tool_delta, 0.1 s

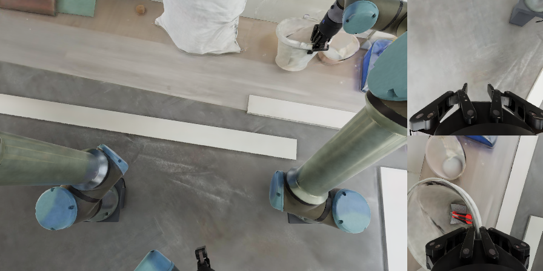R 470 682 552, 0 100 -5, 4 -5 -100, 5. L 8 633 -246, 0 100 0, -24 0 97, 56. Camera 884, 0 97 24, 100 0 0

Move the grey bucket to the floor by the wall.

R502499513509500500495 L500500500500500500499
